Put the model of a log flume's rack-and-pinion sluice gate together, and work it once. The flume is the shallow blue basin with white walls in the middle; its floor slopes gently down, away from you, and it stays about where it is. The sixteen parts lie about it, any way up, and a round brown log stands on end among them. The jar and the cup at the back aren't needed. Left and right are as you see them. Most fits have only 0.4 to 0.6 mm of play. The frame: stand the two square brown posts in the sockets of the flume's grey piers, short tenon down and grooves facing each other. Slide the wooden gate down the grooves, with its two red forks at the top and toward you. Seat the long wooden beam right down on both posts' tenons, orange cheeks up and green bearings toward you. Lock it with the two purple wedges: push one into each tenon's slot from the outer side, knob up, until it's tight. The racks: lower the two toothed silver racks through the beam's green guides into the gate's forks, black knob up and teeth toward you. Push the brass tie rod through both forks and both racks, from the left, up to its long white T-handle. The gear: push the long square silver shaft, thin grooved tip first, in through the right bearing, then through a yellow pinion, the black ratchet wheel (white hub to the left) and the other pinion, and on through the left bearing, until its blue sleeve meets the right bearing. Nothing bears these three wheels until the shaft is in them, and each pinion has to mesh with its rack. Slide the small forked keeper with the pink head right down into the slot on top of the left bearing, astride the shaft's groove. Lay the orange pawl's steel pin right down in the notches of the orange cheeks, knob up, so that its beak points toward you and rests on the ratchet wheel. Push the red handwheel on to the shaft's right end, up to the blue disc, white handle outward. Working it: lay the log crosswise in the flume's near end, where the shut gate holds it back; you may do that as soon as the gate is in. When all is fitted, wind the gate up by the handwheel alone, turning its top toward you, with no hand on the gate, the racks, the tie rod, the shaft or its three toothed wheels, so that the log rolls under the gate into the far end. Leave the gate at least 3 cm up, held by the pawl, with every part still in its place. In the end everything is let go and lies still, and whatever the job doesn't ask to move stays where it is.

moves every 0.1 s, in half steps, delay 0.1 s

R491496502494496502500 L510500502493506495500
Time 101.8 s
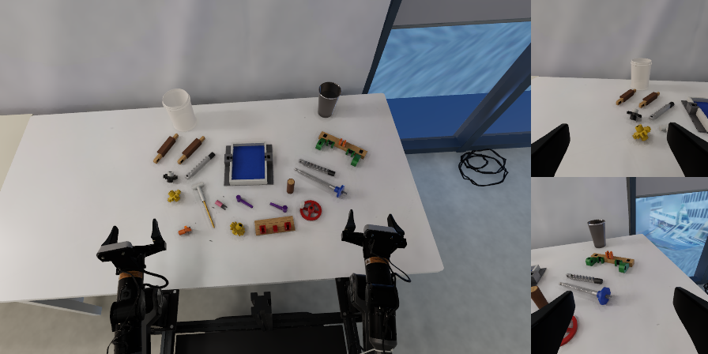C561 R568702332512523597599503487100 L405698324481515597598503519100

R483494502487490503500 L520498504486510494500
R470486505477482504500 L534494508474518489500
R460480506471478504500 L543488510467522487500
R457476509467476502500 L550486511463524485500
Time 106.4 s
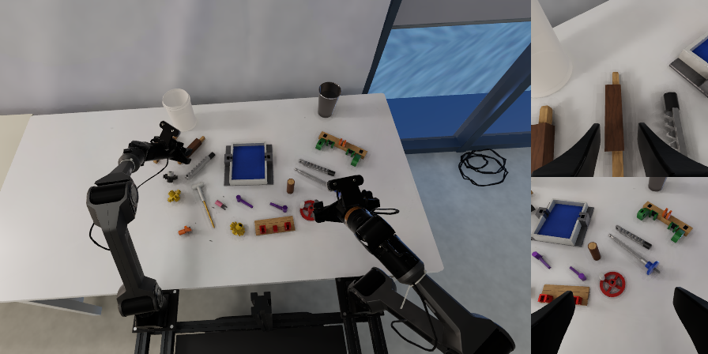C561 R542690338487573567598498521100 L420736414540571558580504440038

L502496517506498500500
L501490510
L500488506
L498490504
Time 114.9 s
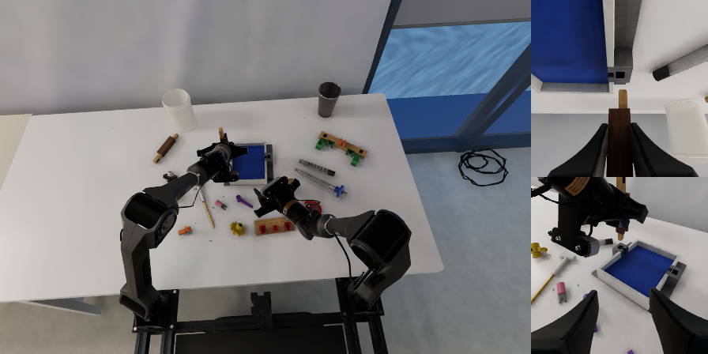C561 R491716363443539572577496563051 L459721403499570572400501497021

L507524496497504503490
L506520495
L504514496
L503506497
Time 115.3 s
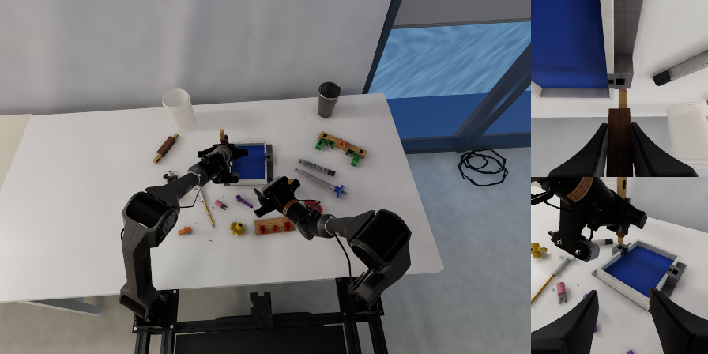C561 R491716363443539572577496563051 L460723402499571571400500498021

hold
hold
hold
hold
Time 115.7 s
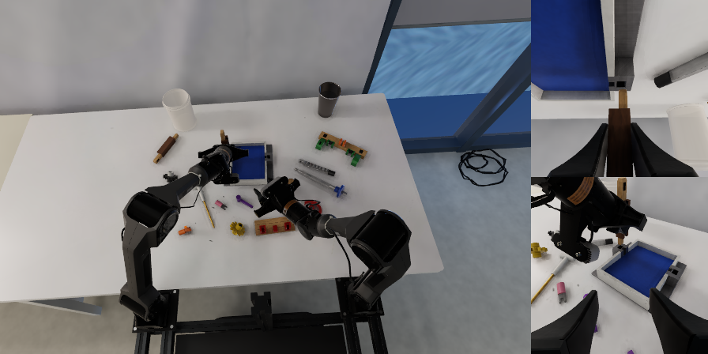C561 R491716363443539572577496563051 L460724402499571571400500499021

hold
hold
L500500497499502499490
L502500496
L502502496500504500490
L501504499
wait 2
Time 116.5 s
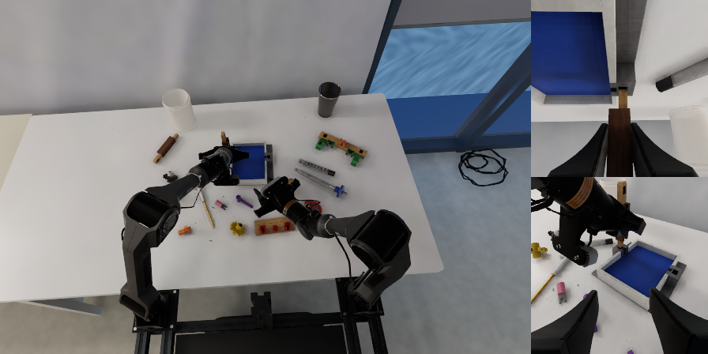C561 R491716363443539572577496563051 L460725401500571570400500501021

hold
hold
L499502501
L500508500
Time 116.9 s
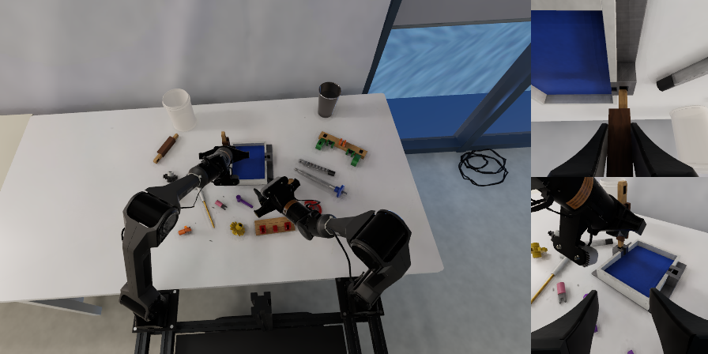C561 R491716363443539572577496563051 L461725402501571570400500501021

L500512500
L499514499
L497514500
L500516500
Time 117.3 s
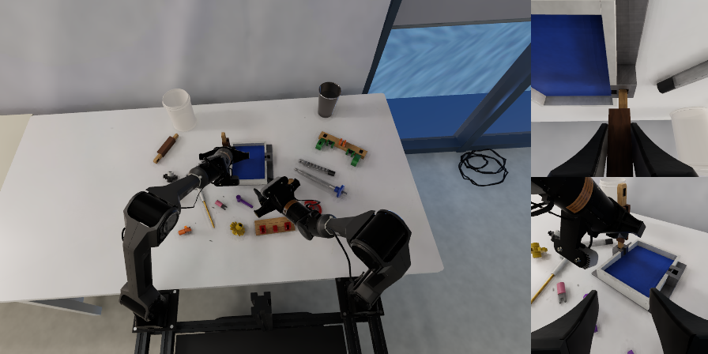C561 R491716363443539572577496563051 L460726402501571571400500501021

L500512500
L500510500
L500510500
L500510500
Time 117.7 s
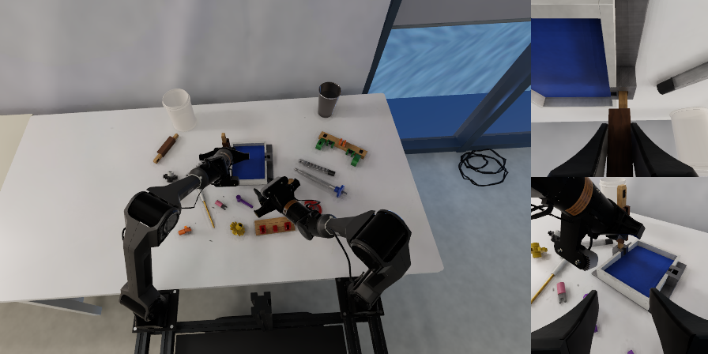C561 R491716363443539572577496563051 L460726401500570571400500501021

L500510500
L500510500
L500508500
L500508500
L500508500
L500508500
L500506500
L500506500
L500506500
L500506500
L500506500
L500506500
L500506500
L501506499
L500506500
L501502499
L501498499503500500490
L501502499
L501508499
L501514499
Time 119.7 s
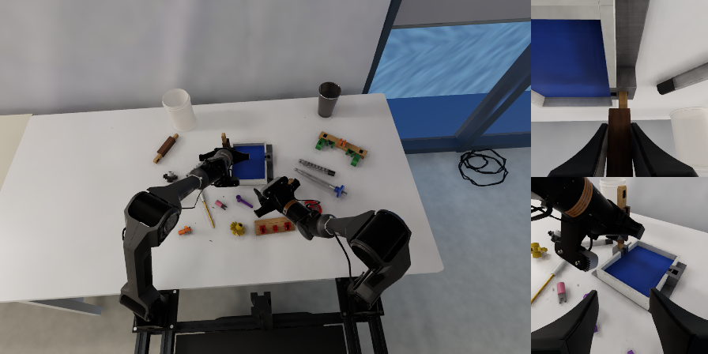C561 R491716363443539572577496563051 L460727401500569572400500501021

L503520500
L501524501
L503530500
L501528499
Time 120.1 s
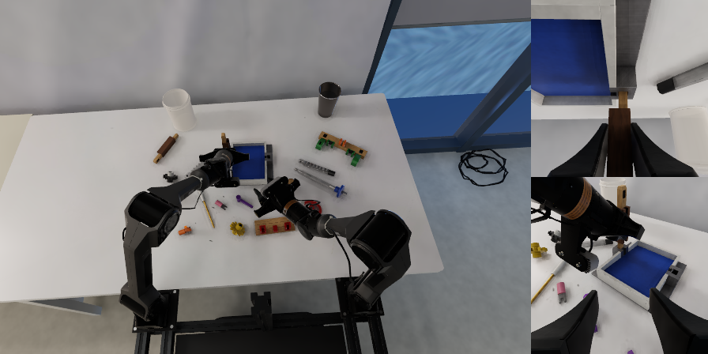C561 R491716363443539572577496563051 L460726402500568573400500500021

L503534497
L502540496493502501490
L502542496493502501490
L502540496493502501490
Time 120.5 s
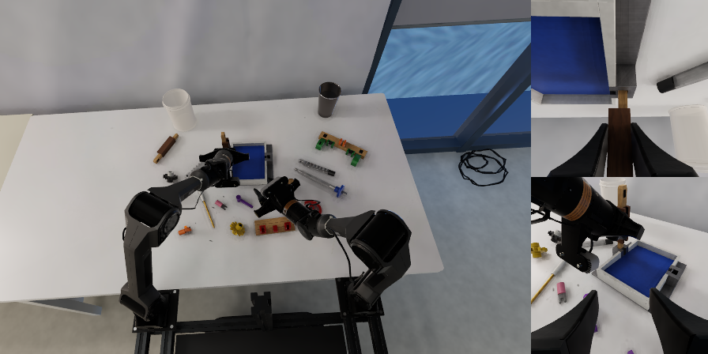C561 R491716363443539572577496563051 L460726402500567574400500500022

L502540496493502501490
L502540496493502501490
L502540496493502501490
L503540495493502501490
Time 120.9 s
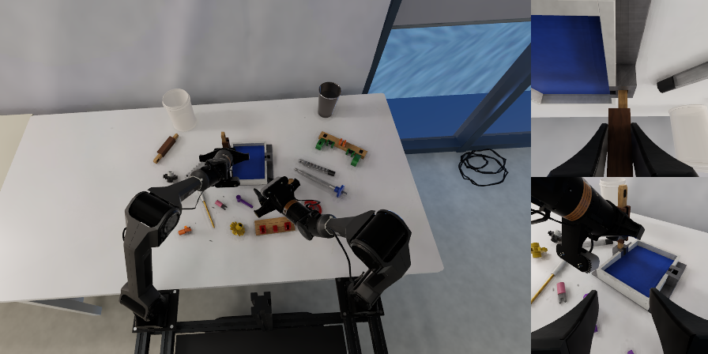C561 R491716363443539572577496563051 L460726402500567574400500500022

L503540495493502501490
L503540495490502501490
L502540493490502501490
L503540495491502502490
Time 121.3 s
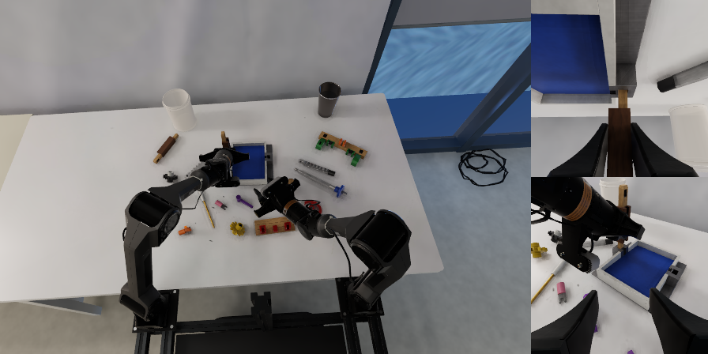C561 R491716363443539572577496563051 L460727402500567574400500500022

L503538495493502501490
L502530493494502500490
L502530493494500500490
L502530493493502501490
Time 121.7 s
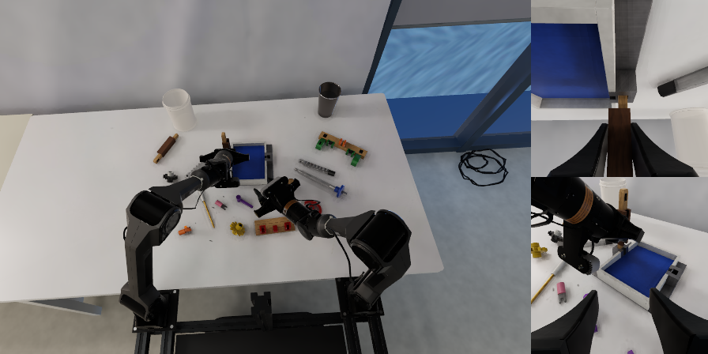C561 R491716363443539572577496563051 L460728402500568573400500500022

L502528493493502501490
L502528493494502502490
L502528493494502502490
L502528493494502502490
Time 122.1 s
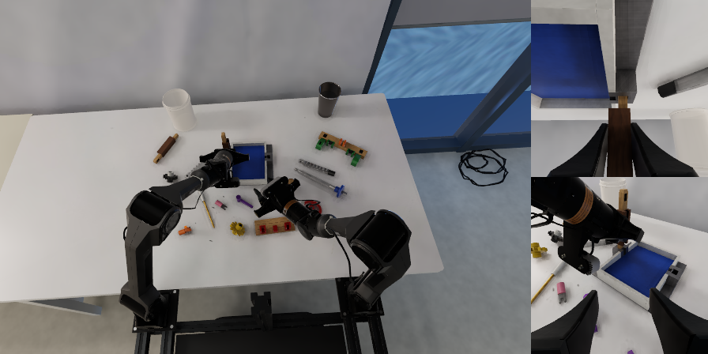C561 R491716363443539572577496563051 L460728402500568573400500500022

L502528493494502502490
L502528493494502502490
L502528493494502502490
L503510497499502501490
L503494500503500500490
hold
L501500499
L501500499503500500490
L501500499
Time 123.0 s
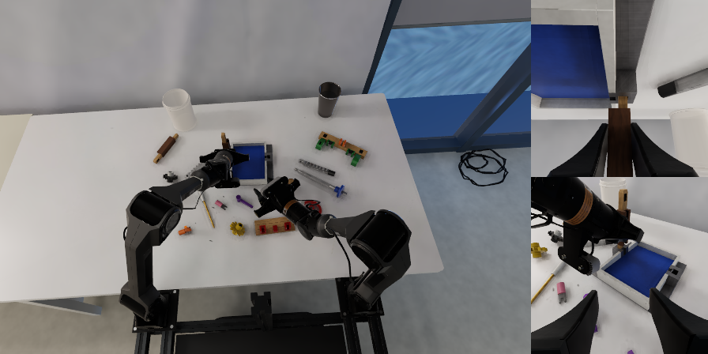C561 R491716363443539572577496563051 L460728402500567574400501500022

L501502499
L501502499503502503490
hold
hold
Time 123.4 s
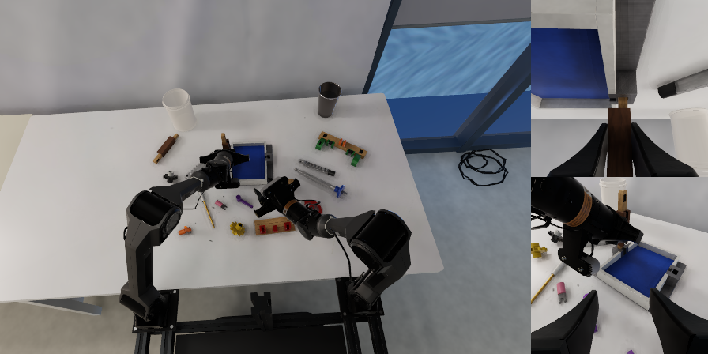C561 R491716363443539572577496563051 L460729402500567575400500500022

L500502500
L500502500504498502490
L500502500
L499504501
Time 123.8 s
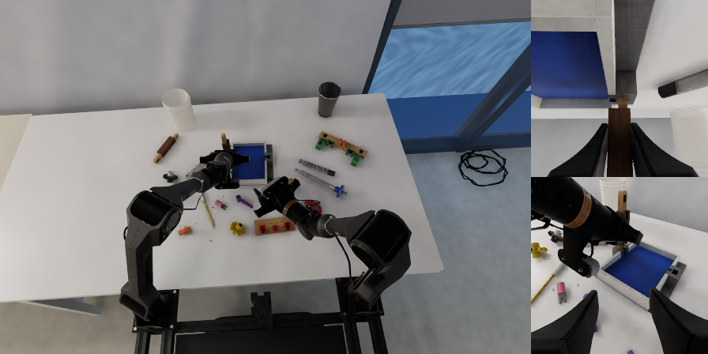C561 R491716363443539572577496563051 L460729402500566575400500500022

L496502501
L496502501
hold
L499500501503500503490
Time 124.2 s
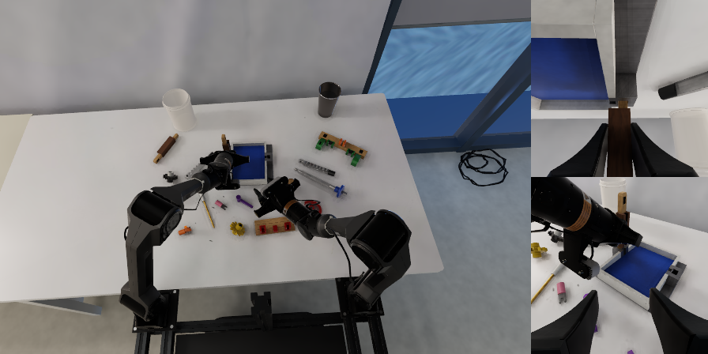C561 R491716363443539572577496563051 L460730402500565576400500500022

L499500501
L499502501504500502490
hold
hold
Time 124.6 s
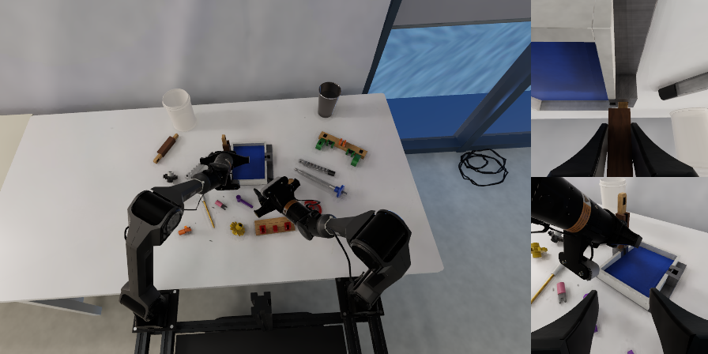C561 R491716363443539572577496563051 L460730402500565576400500501022

L499500501504498502490
hold
L499498501
L499498501
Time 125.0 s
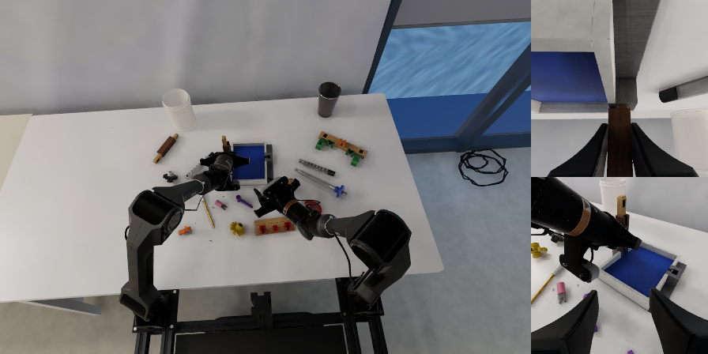C561 R491716363443539572577496563051 L460731402501564577400500501022

L499496501504498502490
L499498501
L499496501504500502490
L499496501
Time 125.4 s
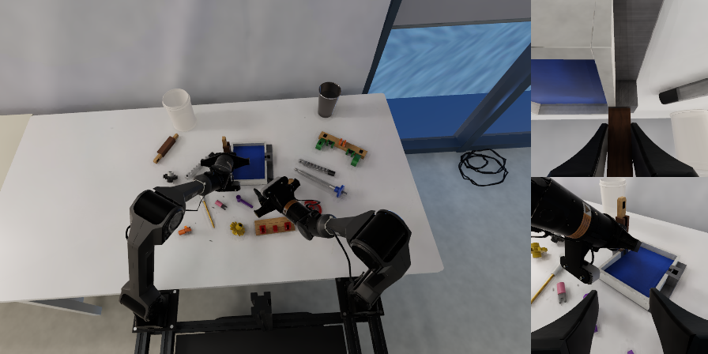C561 R491716363443539572577496563051 L460732402500564577400500500022

L499498501
L500500500504500502490
L500506500
L500510497501502501490
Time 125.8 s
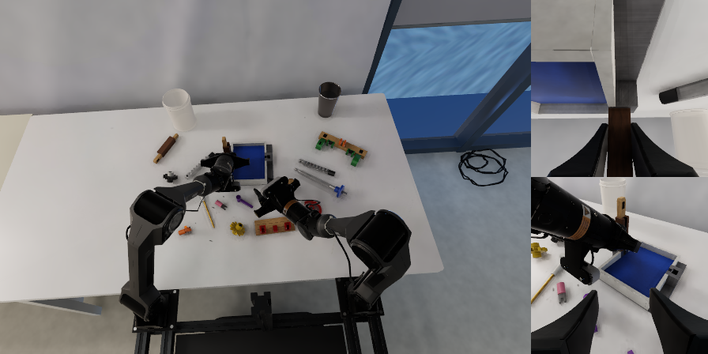C561 R491716363443539572577496563051 L460732402500562578400500500022

L502514496499502501490
L500514497
L500512497
L500512497
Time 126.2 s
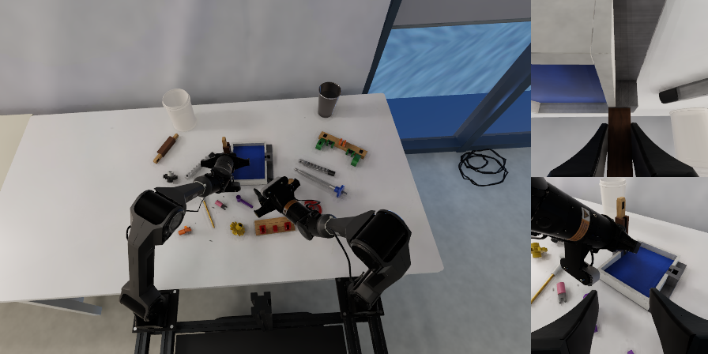C561 R491716363443539572577496563051 L460732402500562579400500500022

L500512497
L500512497
L500512497
L501512499
L501512499
L500512497
L500512497
L500512497
L503512497
L503512497
L500504500500500500514
L500496500501500499510
L498484486501500499508
L496460471
L498442462
